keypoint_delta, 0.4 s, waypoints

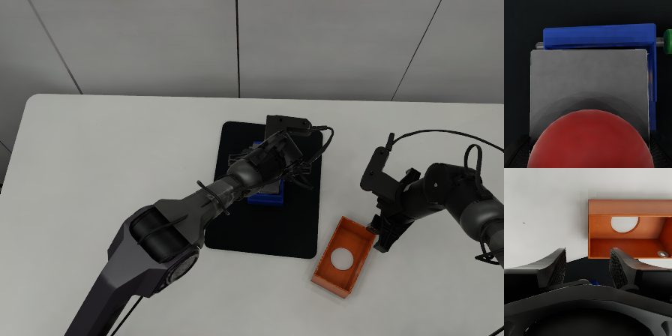R 238 825 296, -22 97 12, -48 0 -88, 45. L 29 885 430, -9 94 34, 99 12 -7, 62. Camera 952, 0 90 44, 100 0 0

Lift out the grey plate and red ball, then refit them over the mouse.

R500500500498500496502500503 L501510500485497503514499501
